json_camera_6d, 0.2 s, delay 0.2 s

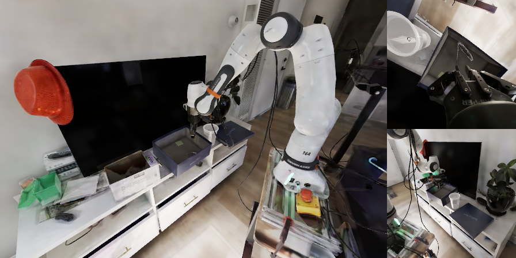R -1 41 994, -4 83 55, -24 53 -81, 26. Camera 742, 3 -85 -53
{"arm": {"position": [-0.001, 0.041, 0.994], "rotation": [0.970, 0.163, -0.182, -0.242, 0.531, -0.812], "gripper": 0.026}}

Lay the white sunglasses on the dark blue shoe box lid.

{"arm": {"position": [-0.003, 0.043, 1.001], "rotation": [0.965, 0.157, -0.210, -0.261, 0.506, -0.822], "gripper": 0.026}}
